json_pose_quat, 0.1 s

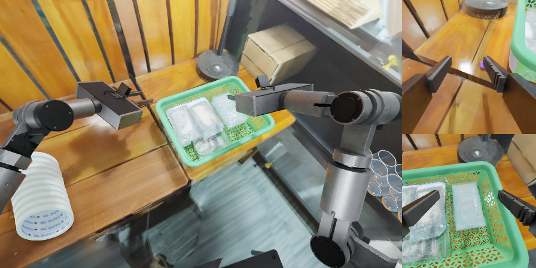R 606 -206 139, 71 6 -70, 8 -100 0, 81. L 710 85 58, 52 -66 -55, -79 -62 0, 43. Camera 286 68 559, 44 -23 -87, -26 -96 12
{"right": {"position": [0.606, -0.206, 0.139], "rotation": [0.015, -0.922, -0.037, -0.384], "gripper": 0.081}, "left": {"position": [0.710, 0.085, 0.058], "rotation": [0.209, 0.791, -0.384, 0.428], "gripper": 0.043}}

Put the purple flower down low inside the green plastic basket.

{"right": {"position": [0.604, -0.206, 0.134], "rotation": [0.015, -0.923, -0.039, -0.383], "gripper": 0.080}, "left": {"position": [0.706, 0.079, 0.048], "rotation": [0.210, 0.790, -0.385, 0.428], "gripper": 0.041}}
